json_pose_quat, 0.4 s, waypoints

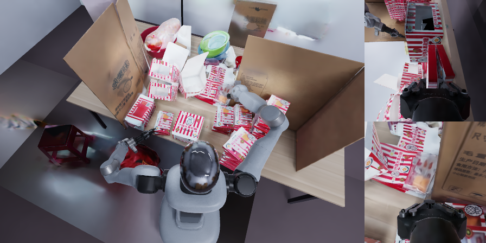R 727 -291 227, 46 -3 -89, -6 -100 0, 0. L 507 319 55, 62 -78 -10, -6 8 -99, 27. Camera -184 43 1466, 48 3 -87, 4 -100 -1
{"right": {"position": [0.727, -0.291, 0.227], "rotation": [0.008, 0.970, -0.027, 0.240], "gripper": 0.000}, "left": {"position": [0.507, 0.319, 0.055], "rotation": [0.221, -0.245, 0.700, -0.633], "gripper": 0.027}}

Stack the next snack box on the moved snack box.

{"right": {"position": [0.726, -0.291, 0.226], "rotation": [0.008, 0.971, -0.026, 0.239]}, "left": {"position": [0.511, 0.317, 0.066], "rotation": [0.184, -0.272, 0.781, -0.532], "gripper": 0.056}}
